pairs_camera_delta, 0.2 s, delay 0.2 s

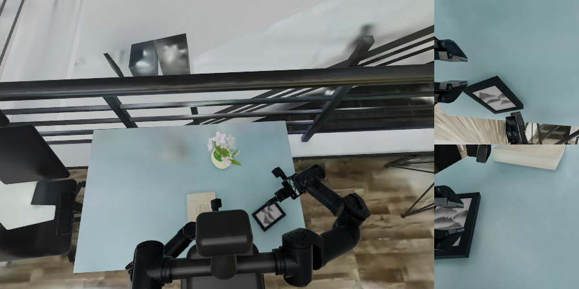R 286 310 1336, -53 59 61, 68 -13 72, 29. L 114 409 1289, 70 16 69, 70 -36 -62, 29. Camera 1416, -1 -38 -93

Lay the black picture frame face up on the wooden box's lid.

R: position x=+36 y=-2 z=+5 rotation rx=+0.3 ry=-0.9 rz=-2.1 grip=+1 | L: position x=+42 y=+9 z=+5 rotation rx=+0.0 ry=+0.6 rz=-0.4 grip=+1
